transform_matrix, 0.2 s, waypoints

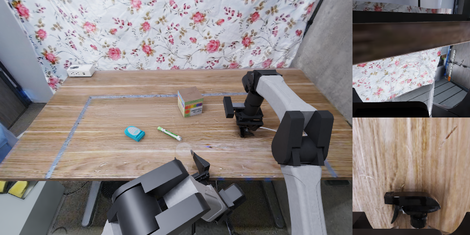R 510 -295 44, 9 0 -100, 100 -4 9, 48. L 321 6 103, 88 47 1, -47 88 1, 56. Camera 7 30 615, 69 0 -72, -1 -100 -2
right matrix: 0.037 0.996 0.086 0.510 0.999 -0.037 0.001 -0.295 0.004 0.086 -0.996 0.044; gripper: 0.048
left matrix: 0.000 -0.469 0.883 0.321 0.011 0.883 0.469 0.006 -1.000 0.010 0.005 0.103; gripper: 0.056

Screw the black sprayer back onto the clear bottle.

right matrix: 0.064 0.992 0.110 0.519 0.998 -0.065 -0.002 -0.293 0.005 0.110 -0.994 0.041
left matrix: -0.026 -0.461 0.887 0.320 0.012 0.887 0.461 0.010 -1.000 0.022 -0.018 0.097; gripper: 0.015
